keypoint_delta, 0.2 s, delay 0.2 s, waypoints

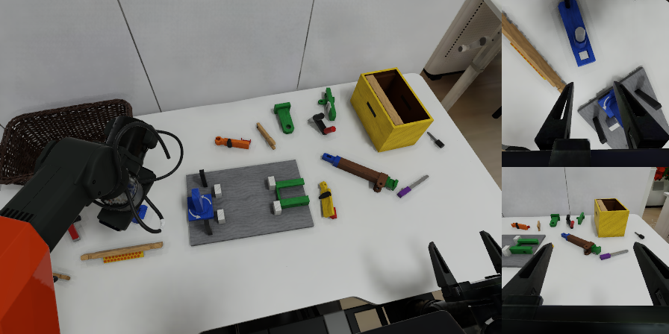R 355 513 151, -19 -5 98, 98 2 19, 92. L -225 554 244, -16 96 25, 40 -17 90, 44. Camera 671, 0 86 51, 100 0 0

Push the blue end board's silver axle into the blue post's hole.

L474560540487516464514498445
